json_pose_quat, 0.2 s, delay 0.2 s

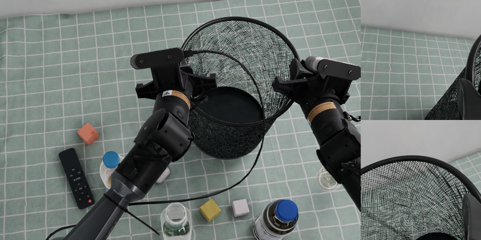R 417 -221 321, 92 0 -40, -14 -94 -32, 10. L 447 -4 316, 82 -20 -53, -10 -97 22, 10. Camera 16 52 1055, 40 -5 -91, -13 -99 0
{"right": {"position": [0.417, -0.221, 0.321], "rotation": [0.099, -0.823, 0.147, -0.539], "gripper": 0.010}, "left": {"position": [0.447, -0.004, 0.316], "rotation": [0.119, 0.876, 0.009, 0.468], "gripper": 0.010}}

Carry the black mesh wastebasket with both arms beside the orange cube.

{"right": {"position": [0.454, -0.156, 0.342], "rotation": [0.124, -0.821, 0.115, -0.546], "gripper": 0.004}, "left": {"position": [0.468, 0.064, 0.335], "rotation": [0.100, 0.873, 0.033, 0.476], "gripper": 0.003}}
